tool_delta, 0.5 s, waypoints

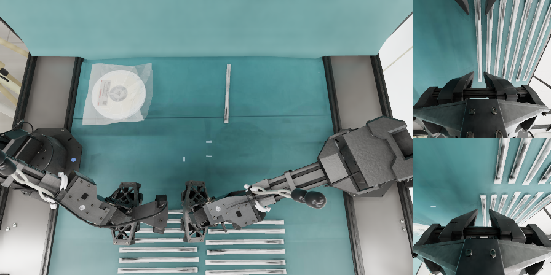R -65 768 14, -37 93 1, -1 0 -100, 26. L -200 764 14, 8 100 1, -3 1 -100, 25. Camera 796, 0 96 29, 100 1 0

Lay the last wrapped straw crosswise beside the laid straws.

R578329443518516558501 L531437480499485558501
